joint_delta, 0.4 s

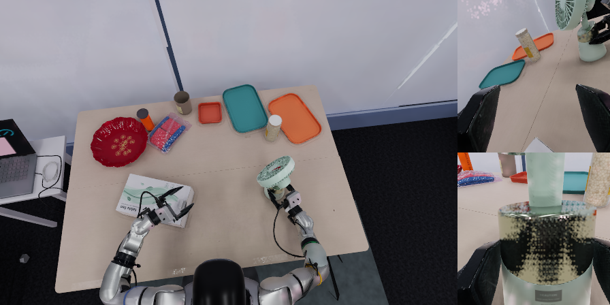R joints -34 -61 64 34 86 -40 30, 367 -219 65, 86 50 -7, 50 -87 -1, 68. L joints -16 72 -13 -12 -45 -14 -31, 307 117 203, 56 -82 -9, -75 -47 -46, 64. Camera 73 -32 1076, 41 0 -91, -4 -100 -1

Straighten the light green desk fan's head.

R494483505441477504446459 L500499500500500500500501
